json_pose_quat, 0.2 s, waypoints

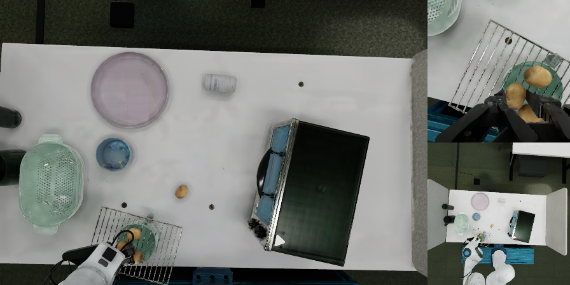R 208 281 104, 0 0 -100, 24 -97 0, 35. Camera 504 28 935, 4 -2 -100, 2 -100 3
{"arm": {"position": [0.208, 0.281, 0.104], "rotation": [0.002, -0.993, -0.118, 0.001], "gripper": 0.035}}

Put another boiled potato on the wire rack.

{"arm": {"position": [0.209, 0.281, 0.103], "gripper": 0.000}}
